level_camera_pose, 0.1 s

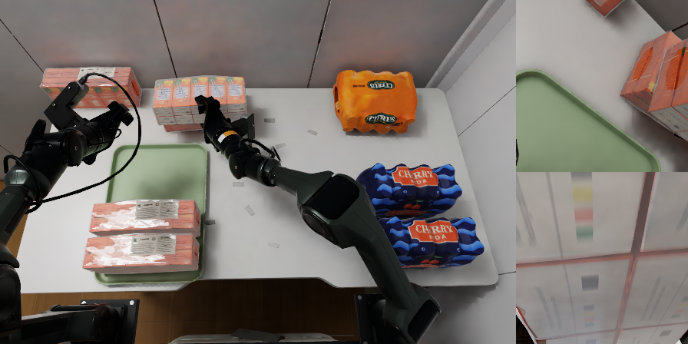R -127 742 498, -52 28 81, 6 96 -29, 72. L -317 665 393, -1 78 63, 71 -44 55, 100. Camera 862, 2 92 40, 100 -2 0
R468685374448528581506596471072 L421666348499578563571456555100

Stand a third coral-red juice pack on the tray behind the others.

R468676375448519583502598478031
